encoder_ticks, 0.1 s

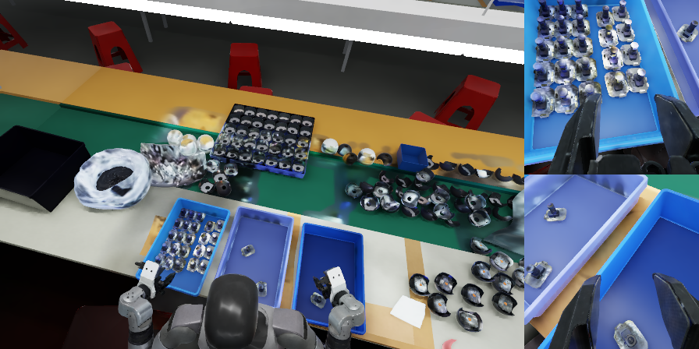R joints 13 -37 -64 -49 11 76 85, 173 -261 191, 72 38 -58, 44 -90 -3, 38. L joints 17 38 67 -50 -14 76 -80, 165 264 171, 73 -33 -59, -38 -93 5, 39. Camera -130 -46 1120, 62 0 -79, 5 -100 3
2200,1627,1323,1490,2169,2910,3016,38,2245,2477,2815,1474,1883,2907,1137,39

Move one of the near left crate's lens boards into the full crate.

2222,1627,1330,1508,2186,2869,2997,30,2245,2481,2786,1451,1853,2905,1165,30
